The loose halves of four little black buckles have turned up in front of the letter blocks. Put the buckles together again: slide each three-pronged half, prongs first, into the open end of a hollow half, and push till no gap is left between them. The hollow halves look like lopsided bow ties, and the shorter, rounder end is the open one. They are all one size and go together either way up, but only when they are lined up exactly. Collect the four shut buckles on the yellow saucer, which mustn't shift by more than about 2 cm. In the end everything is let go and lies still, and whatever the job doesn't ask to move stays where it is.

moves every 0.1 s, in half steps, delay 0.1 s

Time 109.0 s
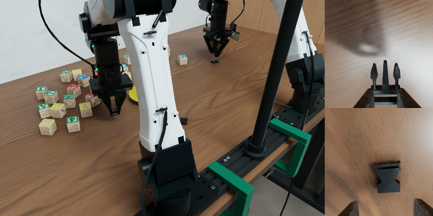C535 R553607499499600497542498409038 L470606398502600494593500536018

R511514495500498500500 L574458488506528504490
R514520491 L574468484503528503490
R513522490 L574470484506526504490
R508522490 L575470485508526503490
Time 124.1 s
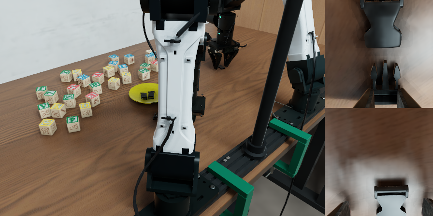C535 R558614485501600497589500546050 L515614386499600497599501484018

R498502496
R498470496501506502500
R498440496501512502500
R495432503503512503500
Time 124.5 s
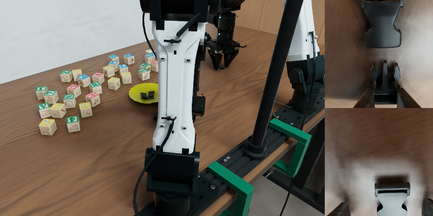C535 R558614483503600494589500546050 L515614386499600497599501484018

R482416519512524508500
R478404519515536509500
R473406504514546507500
R464412493515552509500
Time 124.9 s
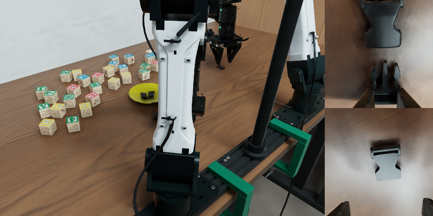C535 R559607482504600491593499535050 L515614386499600497599501484018

R457426478514554507500 L501504506
R455434470514558507500 L502506510500498500490
R453444465512558508500 L503506516502498499490
R457452458511560506500 L502506519504498498490
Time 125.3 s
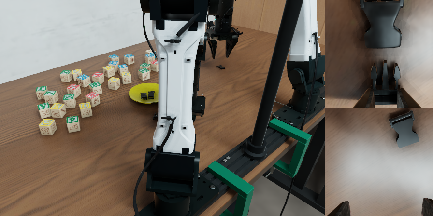C535 R553600477503600494599497513050 L515614386499600497599501484018

R460464450507560506500 L502506523506498499490
R465472443504562505500 L505506526508500498490
R469478442503562503500 L505506531510498498490
R467478443503562503500 L504506529508498498490
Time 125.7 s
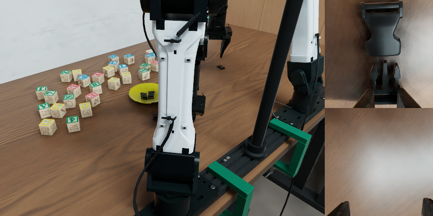C535 R546597469502600496599497488050 L515614388499600500599501484018

R467478443504562505500 L504504522506498499490
R467478443504562505500 L504504527508498498490
R481478463504548505500 L504504527508498498490
R482480466504546505500 L503504525508498498490
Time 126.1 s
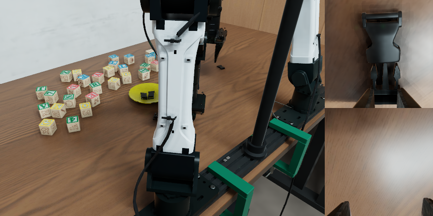C535 R539596459502600496592496461050 L515614391500600504599501484018

R485482467504542505500 L504504518
R481480463504538505500 L505504520506498499490
R486480475504530505500 L503504521506498499490
R491480480504524505500 L503504521506498499490
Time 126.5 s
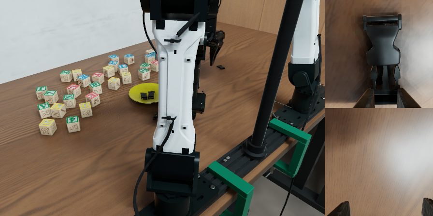C535 R536597455503600496584495446050 L516614393500600506599501484018

R492480482505520506500 L501506511
R491480480505518506500 L501504511
R492480482503516505500 L501504513
R492480482503514505500 L501504513504498498490
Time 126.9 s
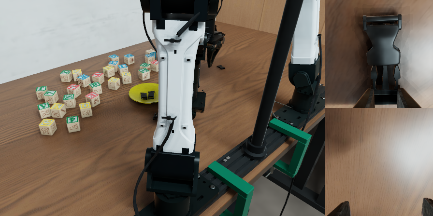C535 R535597452503600496580495441050 L516614393500600507599501484018

R490480483503514505500 L500504515
R491480484503512507500 L502504514
R493480490503510507500 L501504513
R497480493503508505500 L501504513
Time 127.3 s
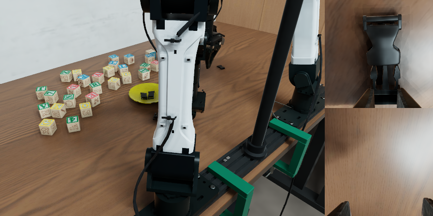C535 R534597450503600496577495437050 L516614393500600507599501484018

R497480495503504505500 L501504513
R496480495503504507500 L501504513
R498480496503502507500 L501504513
R498480496503502507500 L501504513
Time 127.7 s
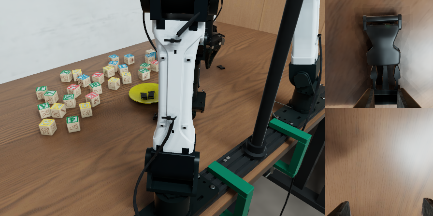C535 R534597450503600496576495436050 L516614393500600507599501484018

R498480496503502505500 L501504513
R500480496503502505500 L501504513
R498480496503502507500 L501504513
R498480496503502507500 L501504513
R498480496503502505500 L501504513
R500480496503502505500 L501504513
R498480496503502507500 L501504513
R497480497503502507500 L501500506
R498480496503502505500 L500494500
R498480496503502505500 L500494500
R497480497503502507500 L500496500
R497480497503502507500 L500496500502498499534
R498480496503502507500 L500496500502498499534
R498480496503502505500 L502496499502498499523
R500480496503502505500 L504496498
R498480496503502507500 L504496498
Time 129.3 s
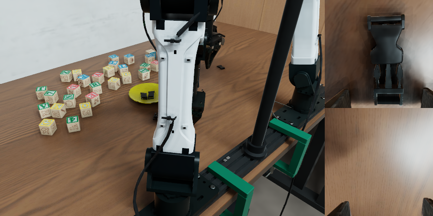C535 R534597450503600496576495436050 L515614393499600508599502484050

R497480497503502507500 L502496499
R498480496503502505500 L502484499
R498480496503502505500 L502470499
R497480497503502507500 L503466512495498498532
R498480496503502507500 L508462536495498498532
R498480496503502507500 L511462561495498498515
R498480496503502505500 L511468563493498499500
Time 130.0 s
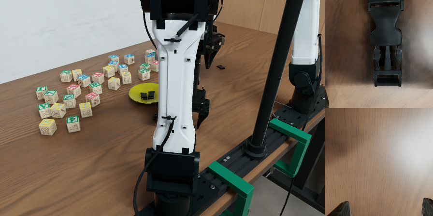C535 R534597450503600496576495436050 L515611392498600501599502484081

R500480496503502505500 L510478546
R498480496503502507500 L510482535504452498500
R497480497503502507500 L506484523504408498500
R498480496503502505500 L506484522504370498500
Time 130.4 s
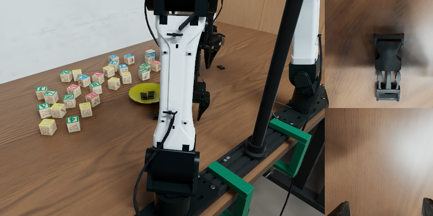C535 R534597450503600496576495436050 L516610397498600497600502493081

R500480496503502505500 L506486522504352500500
R497480497503502507500 L506486522506342499500
R497480497503502507500 L506486522504338500500
R498480496503502507500 L505486520504336498500
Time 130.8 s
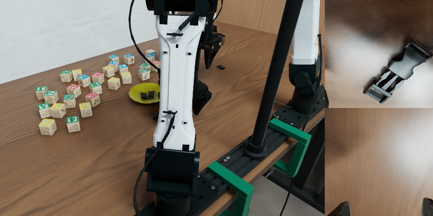C535 R534597450503600496576495436050 L516610397498600497582503557081

R498480496503502505500 L505486520504336500500
R500480496503502505500 L505494520506380499500
R498480496503502507500 L505500520505424497500
R497480497503502507500 L506508517504460498500
